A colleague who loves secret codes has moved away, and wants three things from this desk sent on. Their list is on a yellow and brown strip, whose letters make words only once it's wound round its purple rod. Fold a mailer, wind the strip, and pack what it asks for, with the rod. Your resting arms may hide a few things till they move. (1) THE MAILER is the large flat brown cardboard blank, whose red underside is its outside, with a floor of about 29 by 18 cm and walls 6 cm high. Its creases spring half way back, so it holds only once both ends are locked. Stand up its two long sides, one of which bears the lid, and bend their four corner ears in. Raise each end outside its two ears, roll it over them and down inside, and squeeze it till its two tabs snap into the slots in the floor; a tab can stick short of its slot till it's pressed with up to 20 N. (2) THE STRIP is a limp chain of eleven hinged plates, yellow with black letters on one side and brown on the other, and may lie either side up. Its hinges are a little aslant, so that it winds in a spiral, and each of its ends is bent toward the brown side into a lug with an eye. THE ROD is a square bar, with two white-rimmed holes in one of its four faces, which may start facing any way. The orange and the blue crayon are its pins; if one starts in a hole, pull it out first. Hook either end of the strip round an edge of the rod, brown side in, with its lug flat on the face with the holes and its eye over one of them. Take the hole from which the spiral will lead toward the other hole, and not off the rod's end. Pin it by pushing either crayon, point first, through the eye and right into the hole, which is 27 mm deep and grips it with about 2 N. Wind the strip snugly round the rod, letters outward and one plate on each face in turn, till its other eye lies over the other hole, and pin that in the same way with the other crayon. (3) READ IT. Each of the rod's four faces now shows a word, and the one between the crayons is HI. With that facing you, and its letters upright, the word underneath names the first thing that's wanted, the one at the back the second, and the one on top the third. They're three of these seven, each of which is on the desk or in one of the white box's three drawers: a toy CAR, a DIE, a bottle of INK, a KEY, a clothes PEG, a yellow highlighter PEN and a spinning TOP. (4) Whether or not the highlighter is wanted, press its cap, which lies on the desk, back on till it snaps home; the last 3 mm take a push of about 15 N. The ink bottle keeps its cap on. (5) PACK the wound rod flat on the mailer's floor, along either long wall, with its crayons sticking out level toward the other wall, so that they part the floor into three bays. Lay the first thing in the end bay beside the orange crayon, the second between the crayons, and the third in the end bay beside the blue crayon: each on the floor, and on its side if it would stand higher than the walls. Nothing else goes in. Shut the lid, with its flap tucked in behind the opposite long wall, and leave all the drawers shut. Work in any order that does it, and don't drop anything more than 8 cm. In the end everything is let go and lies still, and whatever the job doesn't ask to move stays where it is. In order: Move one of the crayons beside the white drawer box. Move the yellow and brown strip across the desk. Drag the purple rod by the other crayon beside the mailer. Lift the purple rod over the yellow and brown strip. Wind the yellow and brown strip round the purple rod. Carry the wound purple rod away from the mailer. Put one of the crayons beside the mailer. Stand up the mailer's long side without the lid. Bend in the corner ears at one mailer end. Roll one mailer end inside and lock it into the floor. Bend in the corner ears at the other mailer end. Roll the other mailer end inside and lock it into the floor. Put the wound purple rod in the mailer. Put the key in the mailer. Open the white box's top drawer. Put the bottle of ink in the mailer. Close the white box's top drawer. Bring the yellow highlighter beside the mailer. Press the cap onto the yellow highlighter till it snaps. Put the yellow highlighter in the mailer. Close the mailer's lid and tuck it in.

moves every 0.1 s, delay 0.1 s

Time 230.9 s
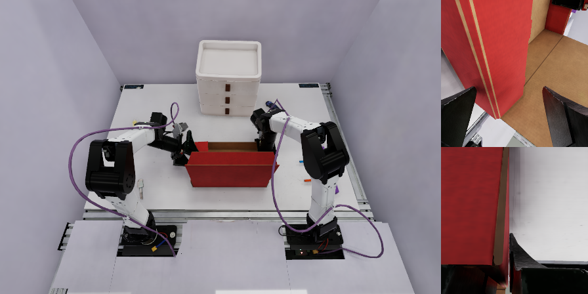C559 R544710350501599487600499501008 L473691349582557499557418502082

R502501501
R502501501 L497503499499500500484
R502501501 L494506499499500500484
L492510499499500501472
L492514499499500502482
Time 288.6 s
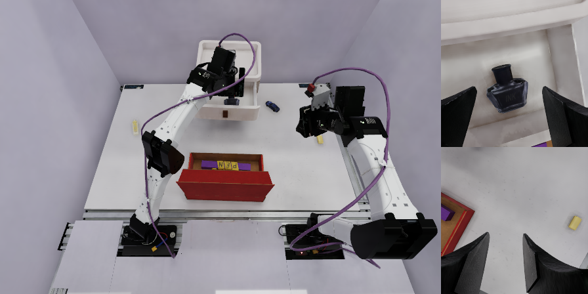C559 R569653365467566568590501543040 L509656408530567568595482476081

L499543500492497506500
L498540499492498505500
L499532500494498503500
L501518502497498501500
L502511503
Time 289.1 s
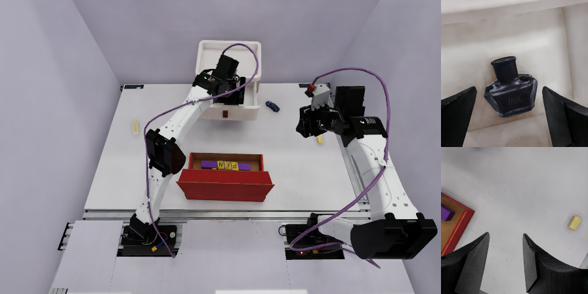C559 R569653365467566568590501543040 L508666406525574563597486478081

L502508504
L502508504
L502508504
L502508504
L502506503
L501503502
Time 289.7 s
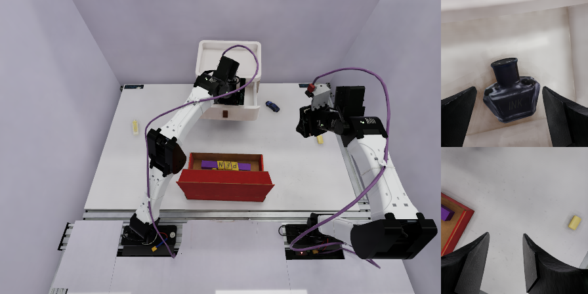C559 R569653365467566568590500543040 L508668407524574563597485480081

hold
hold
L500500499500501501460
L500499499500501501460
L500499499500501501460
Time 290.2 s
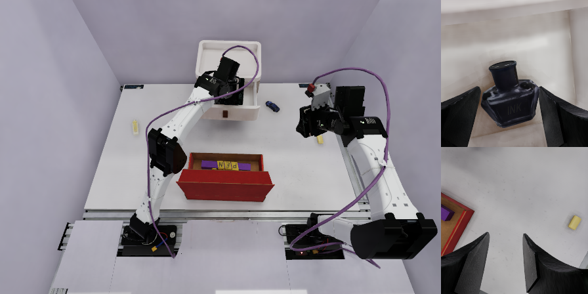C559 R569653365467566568590500543040 L509668408524574563597485480067

L499499499500501501460
L499499498500501501460
L499499498500501501460
L499499498
L498499498
L498499498
L498499498
L499499498
L499500498
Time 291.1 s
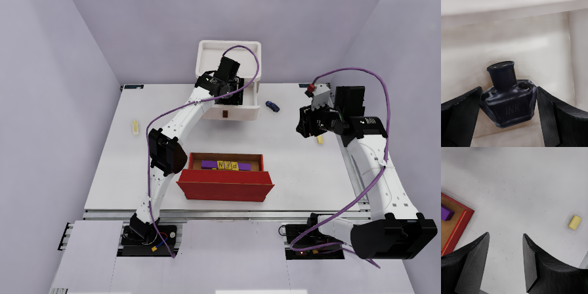C559 R569653365467566568590501543040 L509668408524574563597485480067

L499500498
L498500498
L498500498
L499500499
hold
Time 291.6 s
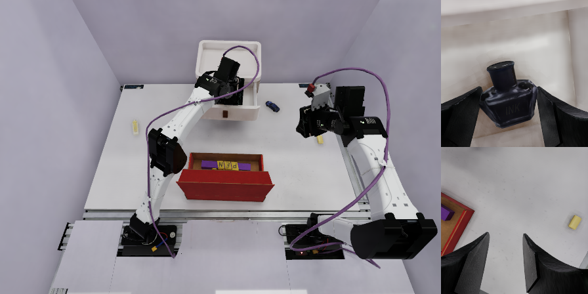C559 R569653365467566568590501543040 L509668408524573563597486479067

hold
hold
hold
hold
hold
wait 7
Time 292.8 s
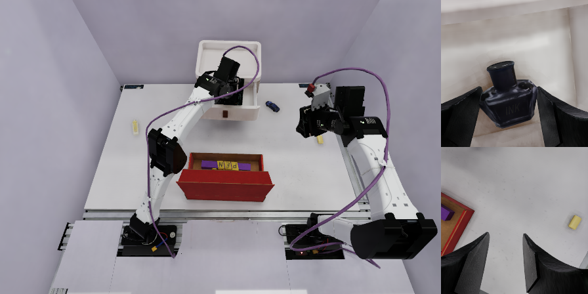C559 R569653365467566568590501543040 L508668407524574563597486479067

hold
L500494500
L500489500501500499490
L501480501503500497490
L504472504506500495490
L506472507508500494490
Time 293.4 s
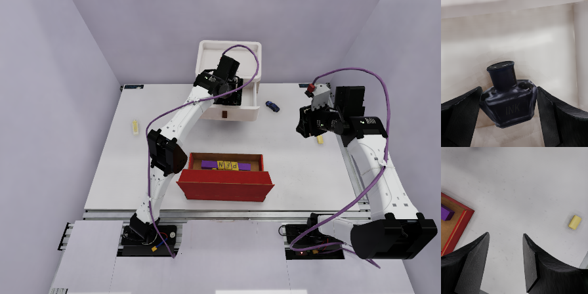C559 R569653365467566568590501543040 L507667405522576561597488480067

L507471509509501493490
L507479509508501494490
L507480509507501494490
L508480509507500494490
L508480509507500494490
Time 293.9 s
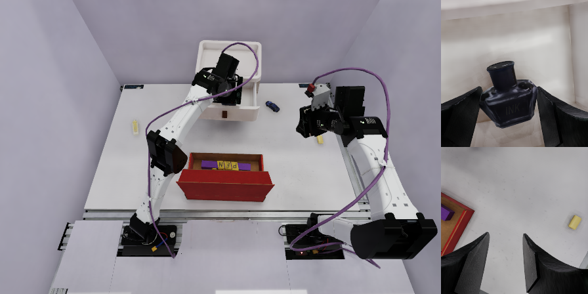C559 R569653365467566568590501543040 L506664405522575562597488480067

L509479509508500494490
L509482510508500494490
L509484510507500494490
L507485510507500494490
L506487507505500495490
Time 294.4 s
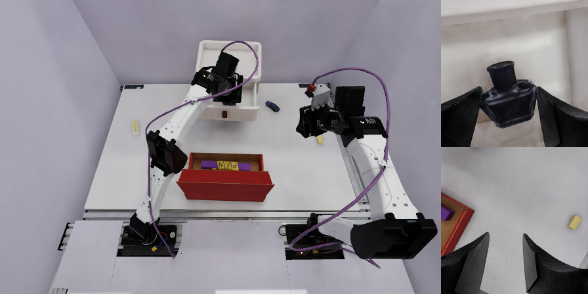C559 R569653365467566568590501543040 L507662406523573564597487479067

L505489504504500496490
L503489501503500497490
L501490500
L499493499
L499495498
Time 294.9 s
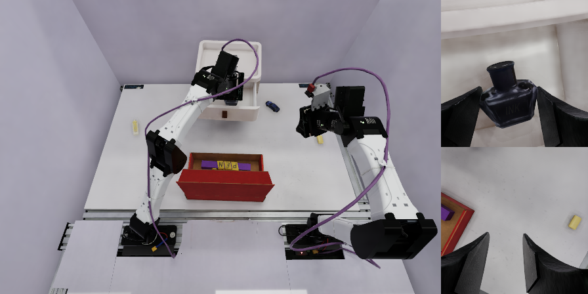C559 R569653365467566568590501543040 L508660408526569567596485478067

hold
L499503499
L499505500
L499505499
L500503499
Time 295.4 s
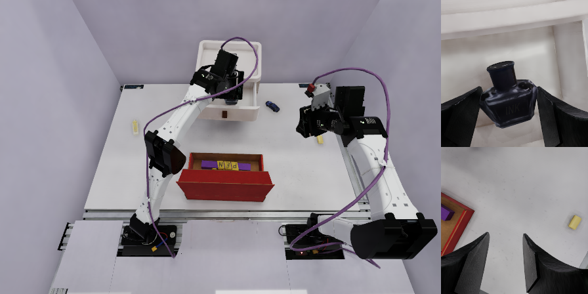C559 R569653365467566568590501543040 L508659407527569567596484478067

L500503499
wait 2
L499495500501500500490
L499490500502500499490
L498477500505501497490
L497465499507501495490
L496453499510501494490
L495446499512501493490
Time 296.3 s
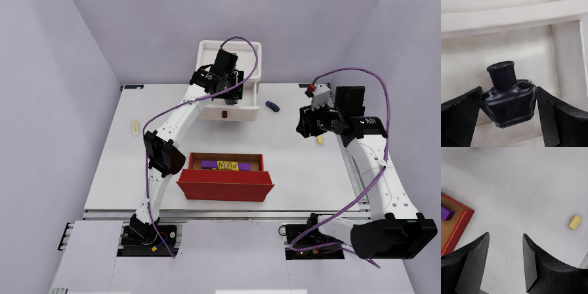C559 R569653365467566568590501543040 L508657407528568568596483478067

L490458484507510502490
L485472468502519511490
L480487453497528519490
L476498442493533524490
L475510437490536525490
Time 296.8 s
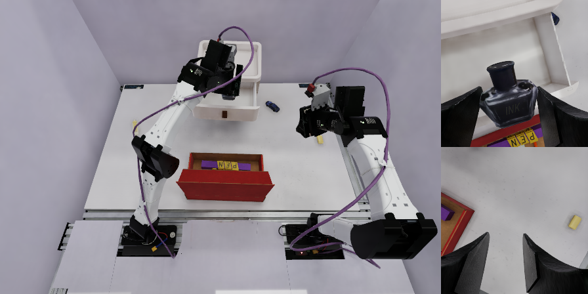C559 R569653365467566568590501543040 L505642396536566565591490460067

L475520435488538526490
L476530435487539525490
L477534435487540523490
L478536436488541519490
L479534438489542516490
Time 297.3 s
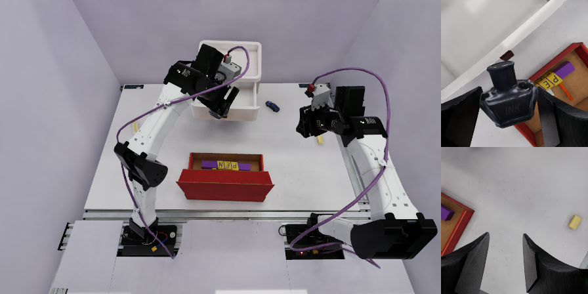C559 R569653365467566568590501543040 L495648374539583540569503427067

L480534441489542512490
L482535443489542510490
L482538442488541507490
L482540441487541505490
L482539441487540502490
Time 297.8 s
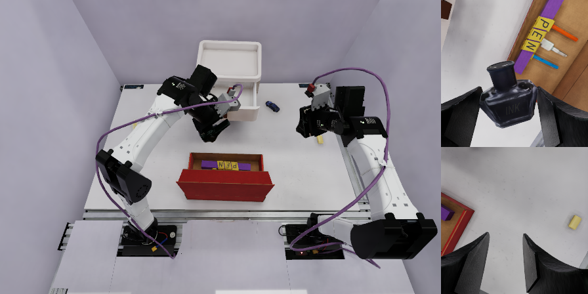C559 R569653365467566568590501543040 L487659355541590513531499405067

L483538442487539500490
L483540444486537497490
L483542446485535495490
L486548452484532493490
L489552459484529491490
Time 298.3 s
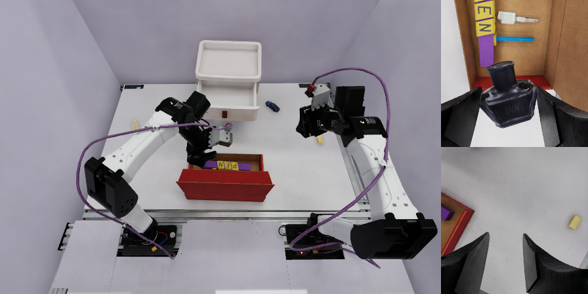C559 R569653365467566568590501543040 L481671338542590489495490401067

L495544471488521491490
L500533482491513492490
L503518490494508494490
L503508492494505495490
L501505491493503497490
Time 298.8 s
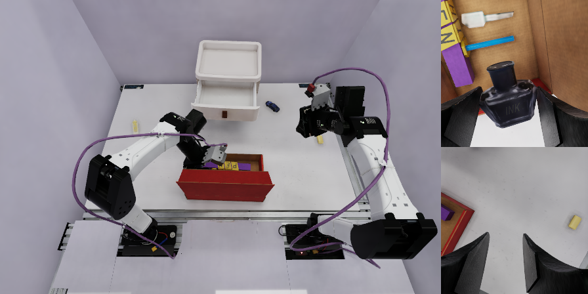C559 R569653365467566568590501543040 L479684332544587476476485404067

L498505488491502498490
L497505486490502499490
L497505486490502500490
L496505486490501501490
L496506487491501502490
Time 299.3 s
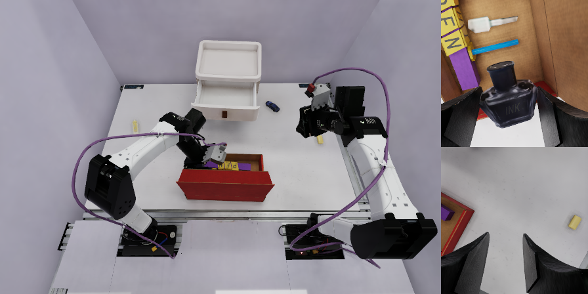C559 R569653365467566568590501543040 L480684333547585475473487405066

L496506489492500502490
L497505493494500502490
L498503496497500501490
hold
hold
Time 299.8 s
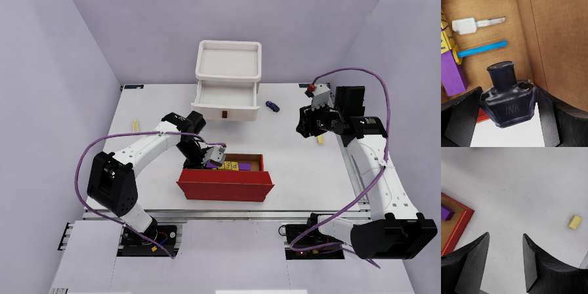C559 R569653365467566568590501543040 L479686330545583468473479406066

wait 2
L499503502501499500490
L497506503501497500490
L497515504501496500490
L498522507503496499490
L501526508504497498490
L503528510505498498490
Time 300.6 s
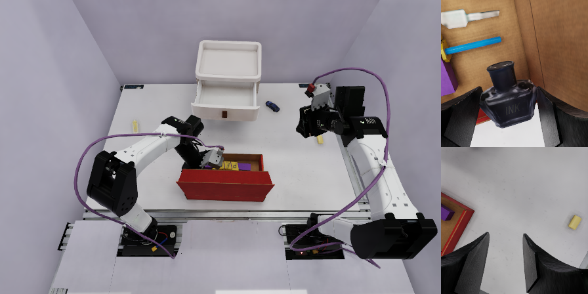C559 R569653365467566568590501543040 L476692328544583467475475406066

L505528511505498498490
L506529512505499498490
L506528512504498498490
L506526511504498498490
L506519511504499498490
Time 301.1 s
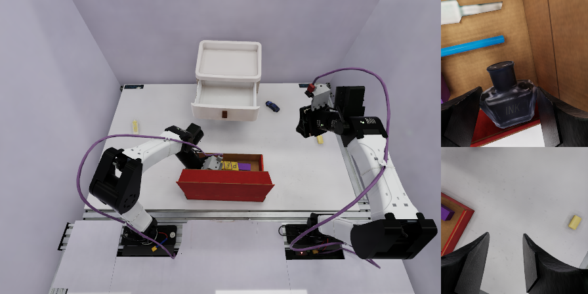C559 R569653365467566568590501543040 L476702328545583467476476406066

L506513510504499498490
L505508510503499499490
L504506508503498499490
L504505507
L503504506
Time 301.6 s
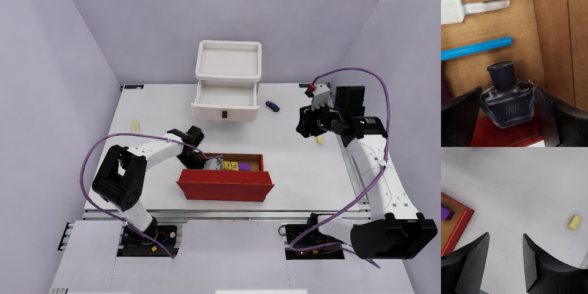C559 R569653365467566568590501543040 L477706329546583469475478406066

L503502505
L503502505
L503502504
L502502504
L502502504
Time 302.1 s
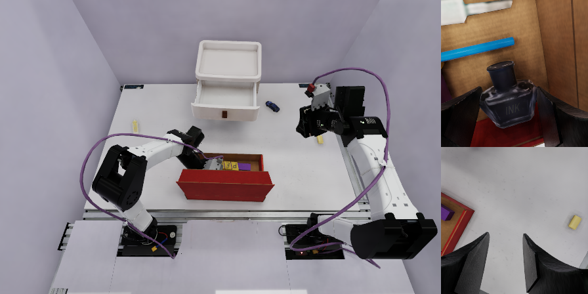C559 R569653365467566568590501543040 L477706330546583470476480405066

L501501503
L501501502
hold
hold
hold
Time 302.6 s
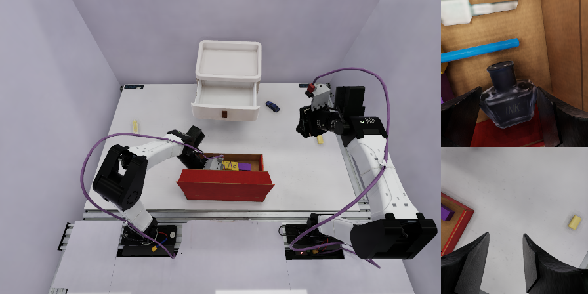C559 R569653365467566568590501543040 L478707330547584471477480405066

hold
L500501500
L500502500
L500502500
hold
L500501499500501500514
L499501499500501500514
L499501499500501500513
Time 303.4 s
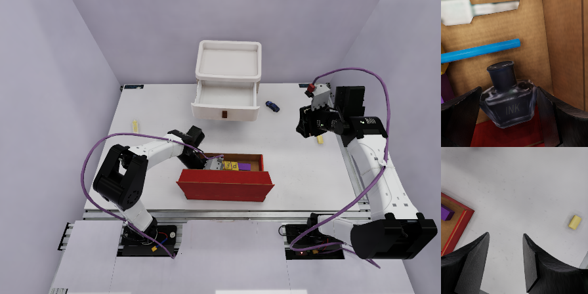C559 R569653365467566568590501543040 L478707330547584471477480405072

hold
hold
hold
hold
hold
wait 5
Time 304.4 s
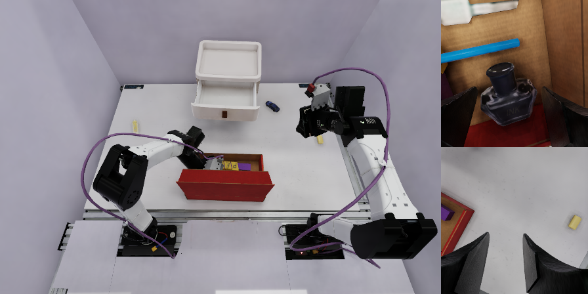C559 R569653365467566568590501543040 L478707330547584471477480405079

hold
hold
R491501503500498500460 L500492500
R482503506501497499460 L500483500
R462507512502495499473 L500464501
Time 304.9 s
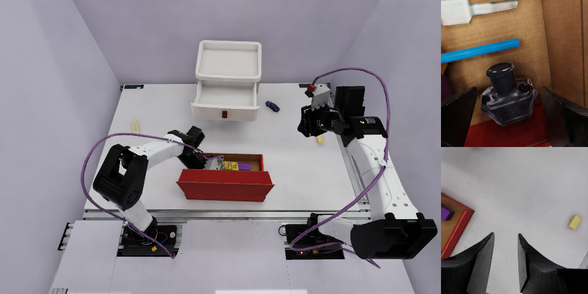C559 R568654365467566567590501544000 L477707330546583470476479405079

R446510518504494499500 L501445503
R437512524505495500500 L502429504
R436515527506498501500 L500422501503500499500
R438516529507501502500 L480442512501487503478
R438515529508504504500 L461465524499475507478
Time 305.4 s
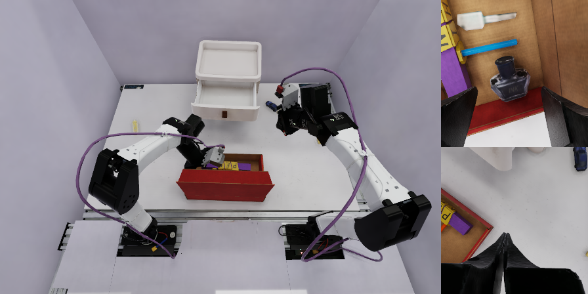C559 R546657369459565564583498555000 L479690333547584472476482405076

R437514529508506505500 L445485536498463511484
R437513530508507506500 L439492545499457513500
R436511531509509507500 L442492550501457514500
R435506532510510509500 L443493554501456513500
R455492542512511510500 L442496557501455513500
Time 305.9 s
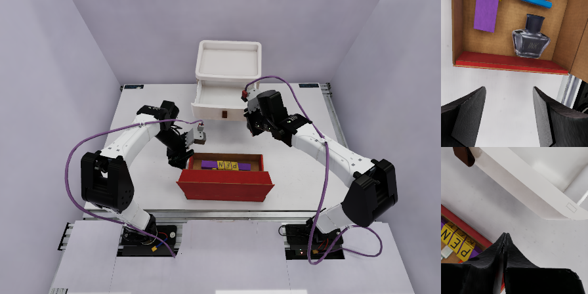C559 R520668376458562566583498555000 L460685345547587489519477405058

R477482550512511509500 L441498559501455513500
R496477557514512510500 L441497560502455513500
R505478559515511509500 L440495561503456512500
R507483558516511509500 L439495561504457512500
R505485558517510509500 L438495561504457511500
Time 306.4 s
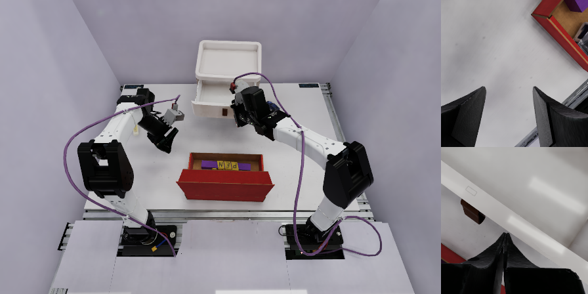C559 R511668392459551576588499547000 L437687365535593509570480431058

R504484558519509509500 L438495561505458511500
R504481558520509509500 L437494561505458511500
R505478558520509509500 L437494560506458510500
R505476558521509508500 L436493560506458510500
R505476547518507507500 L435494558507459509500
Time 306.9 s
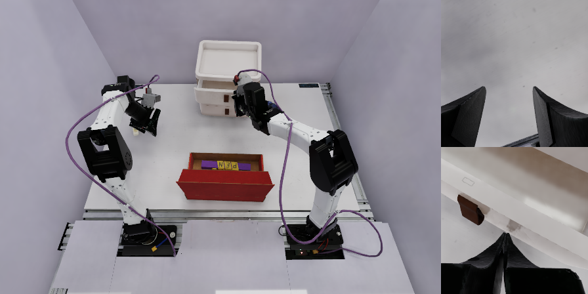C559 R512669411463536585592500540000 L417688385519596522594488469058

R505477536515506505500 L434494558507459509500
R505479523512504504500 L436501552506460509500
R505479517510504503500 L438506549506461508500
R505482513508503502500 L454519533505465507500
R506486511507503501500 L467528521505469506500
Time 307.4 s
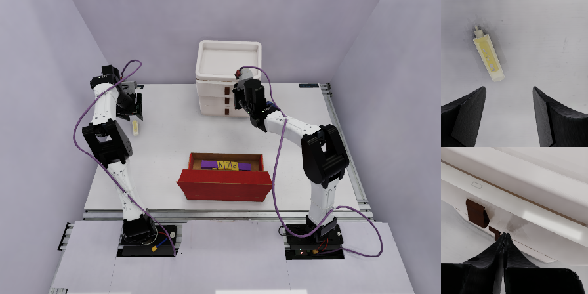C559 R512667417464527589593501538000 L398693404502595531600496506058

R506488510506503500500 L480523509505476506500
R507489510505503500500 L485511514509482507500
R507490509505503500500 L485490520512487508500
R506491508504503500500 L486476523514491508500
R505493506503502500500 L487468522513493508500
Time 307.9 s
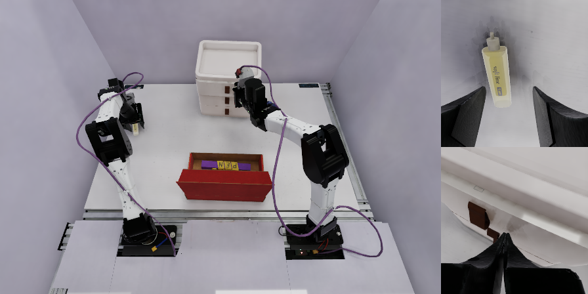C559 R513665419465524591593500536000 L394709403496597525596498526058

R502496503 L488469518512494507500
L489469515511494507500
L490470515510495507500
L491471513509496506500
R499502499 L494478509507497504500
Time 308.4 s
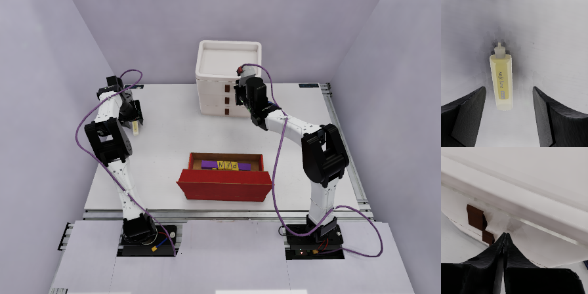C559 R513664420466522591594499535000 L392704406491595531596499530058

R499502499 L497488506504498502500
L499496504
R499502499 L501502501
L501503501
L501503501
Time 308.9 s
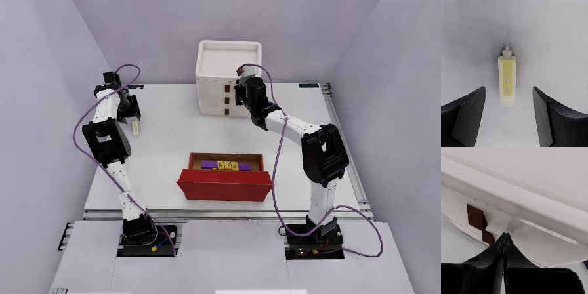C559 R513664420466522591594499535000 L391701408488593535595500532058

L501503500
L501505499
L501507498
L501507498
L501507498
L501506498
L500506498
L501506498
L500506497
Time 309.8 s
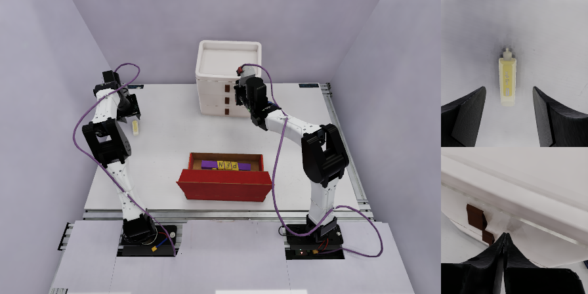C559 R513664420466522591594499535000 L391700409488593536595500532058

L501506497
L500504498
L501503498
L501503498
L500501499
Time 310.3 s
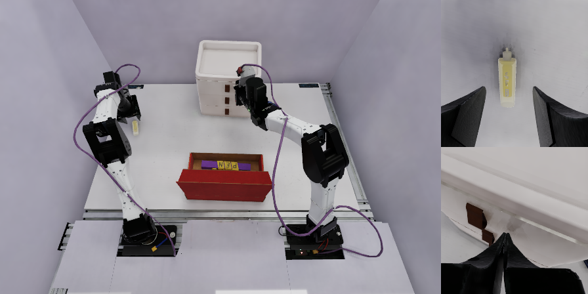C559 R513664420466523591594499535000 L391701408488593535595500532058

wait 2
R499499502
R500500504
R500500503
R501501502
R501501501
R502501501
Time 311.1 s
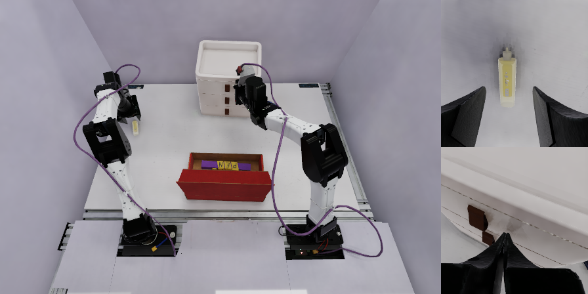C559 R513664421466523591594499535000 L391701408488593535595500532058

R502501501
R501501501
R501501501
R501501501
R501501501
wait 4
R500500488 L499505500500502500500
R499499477 L498509500
R499500470 L497512500500504500500
R499495469 L496511502501504500500
R496481477505501503500 L495512506502503501500
R495474485506501504500 L495513507503503500500
R497477490506501504500 L495515507503502500500
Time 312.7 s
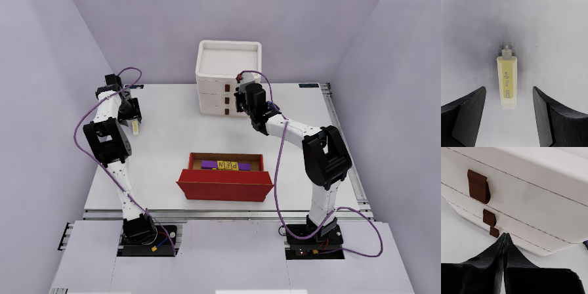C559 R514668415466527590593498536000 L391705407489594532596501529058

R499482491504501503500 L495515506503502500500
R499484491504501502500 L495512507503502500500
R499484491504501502500 L495510508504501500500
R498485492504501502500 L495507508504501500500
R497487494503501502500 L495506507504501499500
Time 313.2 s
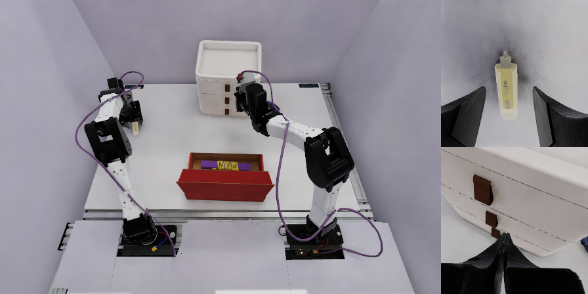C559 R514666413466524591594498535000 L391709407489594532596502528058

R498494498 L495504506503501499500
R501501500 L496504506503501499500
R502506501 L496505505
R501507500 L496504505503500499500
R501506500 L496503505503500499500
